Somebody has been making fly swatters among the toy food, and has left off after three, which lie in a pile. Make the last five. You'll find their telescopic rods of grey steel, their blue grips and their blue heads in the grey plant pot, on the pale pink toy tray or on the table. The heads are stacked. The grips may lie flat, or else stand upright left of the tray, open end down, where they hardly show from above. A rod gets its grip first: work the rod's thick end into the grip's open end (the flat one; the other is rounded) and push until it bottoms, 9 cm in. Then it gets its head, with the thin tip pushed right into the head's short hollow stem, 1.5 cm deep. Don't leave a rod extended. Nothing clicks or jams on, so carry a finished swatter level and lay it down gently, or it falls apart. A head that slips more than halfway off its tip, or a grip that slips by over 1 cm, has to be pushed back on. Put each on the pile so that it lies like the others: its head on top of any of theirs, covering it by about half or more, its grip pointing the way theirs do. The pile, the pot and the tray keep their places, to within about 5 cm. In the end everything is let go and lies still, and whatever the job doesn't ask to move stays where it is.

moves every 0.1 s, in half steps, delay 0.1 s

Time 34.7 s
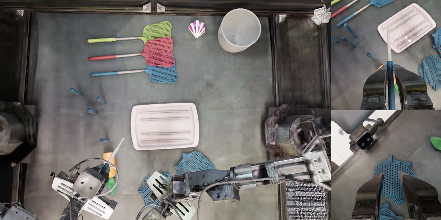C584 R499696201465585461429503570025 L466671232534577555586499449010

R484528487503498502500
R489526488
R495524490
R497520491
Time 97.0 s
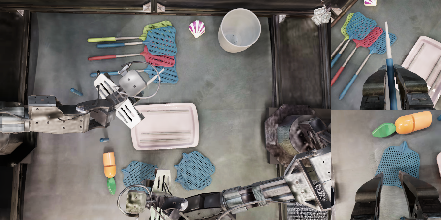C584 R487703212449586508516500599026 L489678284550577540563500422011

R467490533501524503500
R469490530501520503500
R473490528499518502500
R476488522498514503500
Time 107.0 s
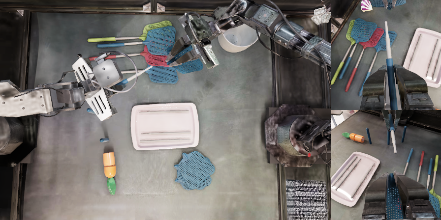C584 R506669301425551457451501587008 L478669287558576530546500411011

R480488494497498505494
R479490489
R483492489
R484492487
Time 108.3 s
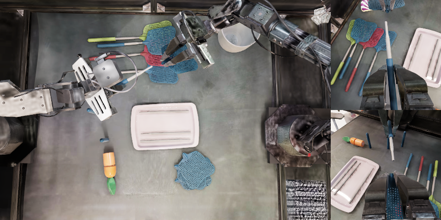C584 R503668300425549456450501587008 L478669287558576530546500411011

hold
R497500501
R493500503
R487500501
R484498499
R488498500
R491498499
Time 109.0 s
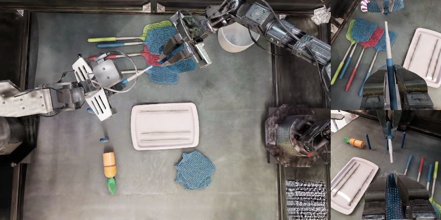C584 R501668300425549456450501587008 L478669287558576530546500411011

R492498497
R494498498
R496500499
hold
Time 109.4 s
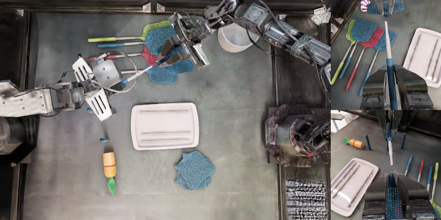C584 R500668300425549456450501587008 L478669287558576530546500411011

hold
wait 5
R497500498
R493500496
R487502491
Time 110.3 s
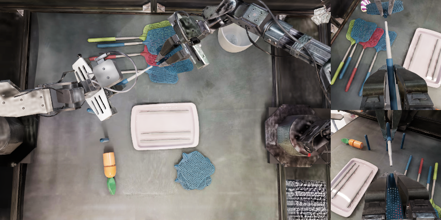C584 R499668299425549456450501587008 L478669287558576530546500411011

R485502490
R487500494
R492502497
R494500498
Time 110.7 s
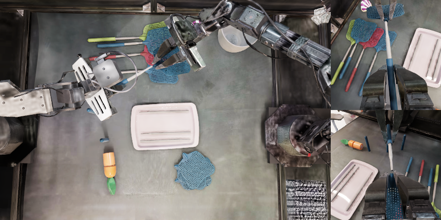C584 R497668298425549456450501587008 L478669287558576530546500411011

hold
hold
hold
hold
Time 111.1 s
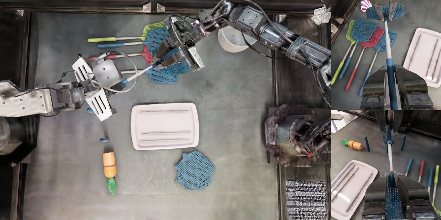C584 R497668298425549456450501587008 L478669287558576530546500411011

hold
R498498499
R498496499
R499494497
R501494498
R500492500
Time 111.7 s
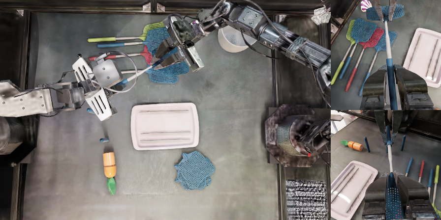C584 R496668298425549456451502587008 L478669287558576530546500411011

R500492500
R498488499
R500490500
R499492497
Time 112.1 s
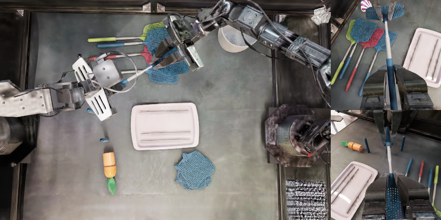C584 R496667298424549456451502587008 L478669287558576530546500411011

R499494497
R498494496
R498492496
R498494499
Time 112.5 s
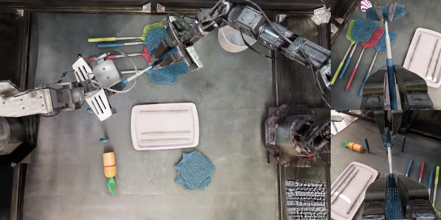C584 R496667298425549456451502587008 L478669287558576530546500411011

R499494497
R499494497
R499494497
R499494497
R499496497
R499494497
R501494498
R501494498
R500494500
R501496498
R500498500
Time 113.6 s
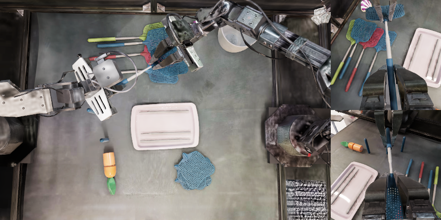C584 R496666298425549456450501587008 L478669287558576530546500411011

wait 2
R500498500501498498493
R499500497503496495493
R498500499509492489493
R498502499513490484493
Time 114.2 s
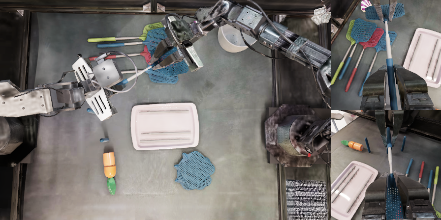C584 R496666297427552456449501586008 L478669287558576530546500411011

R497500501514488483493
R497504501515490481493
R496510499514492478493
R494514501514496475493
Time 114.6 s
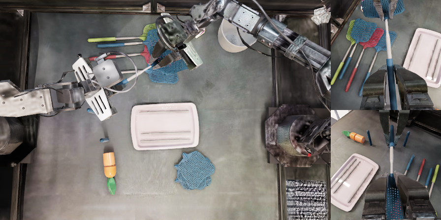C584 R495664297436564457444498583008 L478669287558576530546500411011

R494514501512498474493
R494516501512498474493
R493516500511498476493
R493516500511498476493
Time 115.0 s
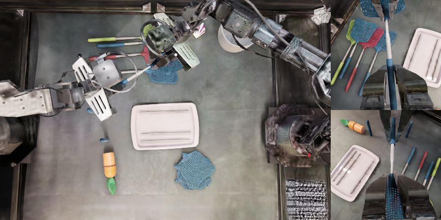C584 R495664297446575462443500582008 L478669287558576530546500411011

R493516500511500476493
R491518499511500476493
R491518499511498479493
R491516499511498479493
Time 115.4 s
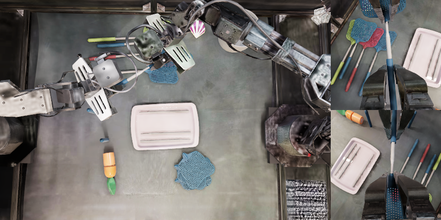C584 R494664296457584468443502582008 L478669287558576530546500411011

R489518498509500482493
R488516500506500487493
R490518501503500492493
R493516503
